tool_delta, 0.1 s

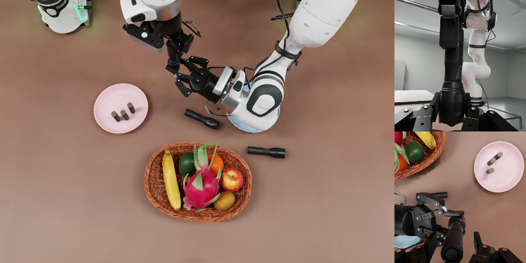R -86 720 492, -1 100 2, -87 -2 49, 58. L -86 798 496, -84 -33 43, 46 -1 89, 38. Camera 1050, -2 94 33, 100 2 0

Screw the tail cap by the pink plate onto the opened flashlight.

R498497495501500499501 L492499495501500499462
